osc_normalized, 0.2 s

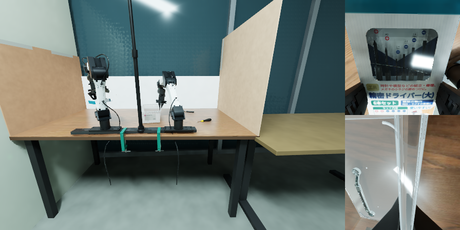R 405 -98 76, -10 13 -99, 6 -99 -14, 6. L 175 364 199, 5 -4 -100, -54 -84 1, 75. Camera -893 -193 369, 97 -2 -26, -2 -100 0

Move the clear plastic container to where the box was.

[0.002, -0.002, -0.002, 0.001, 0.000, 0.004, 1.00, 0.000, 0.000, 0.000, 0.000, 0.000, 0.000, -0.18]
